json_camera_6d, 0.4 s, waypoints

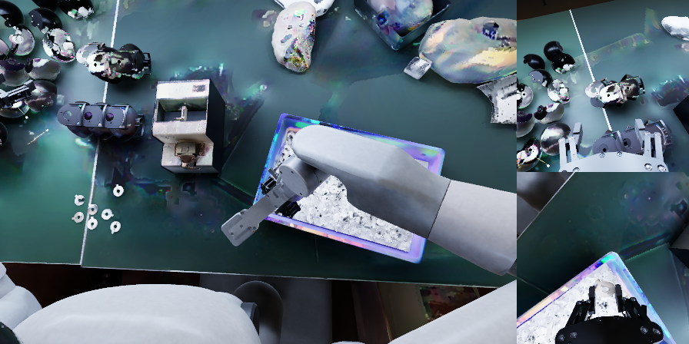R 34 66 749, -18 31 93, -67 -73 12, 26. L -499 -180 725, 32 -65 69, 95 25 -20, 71. Camera 845, -16 -22 -96
{"right": {"position": [0.034, 0.066, 0.749], "rotation": [-0.719, 0.606, -0.339, -0.672, -0.732, 0.116], "gripper": 0.026}, "left": {"position": [-0.499, -0.180, 0.725], "rotation": [0.043, -0.722, -0.691, 0.948, 0.248, -0.200], "gripper": 0.071}}

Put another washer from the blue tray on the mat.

{"right": {"position": [-0.121, 0.116, 0.774], "rotation": [-0.842, 0.278, -0.463, -0.376, -0.917, 0.133], "gripper": 0.015}, "left": {"position": [-0.499, -0.180, 0.725], "rotation": [0.043, -0.722, -0.690, 0.948, 0.248, -0.200], "gripper": 0.071}}
